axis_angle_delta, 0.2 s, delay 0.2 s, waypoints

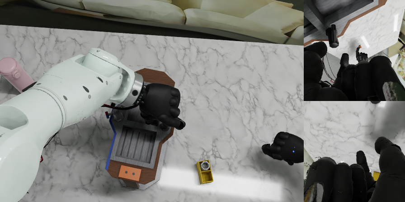R 405 -415 90, -18 7 -98, -56 -83 4, 35, tips 11 -126 190, 9 -169 188, -10 -138 116, 11 -132 107, 20 -121 92. L 415 -48 312, -27 -3 -96, 13 -99 0, 40, tips -9 129 194, -5 180 199, -10 135 108, 3 134 100, 19 124 93. Camera 168 -31 1122, 34 3 -94, 8 -100 0

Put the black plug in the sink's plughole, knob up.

right position: -0.3 -3.2 -1.2; rotation: -0.87 -0.34 0.36 8.7; gripper: 3.4; ring: 0.0 0.0 0.0
left position: 0.0 0.0 -0.1; rotation: -0.23 -0.75 0.62 0.4; gripper: 4.2; thumb: 0.1 0.1 0.0; index: 0.1 -0.1 0.0
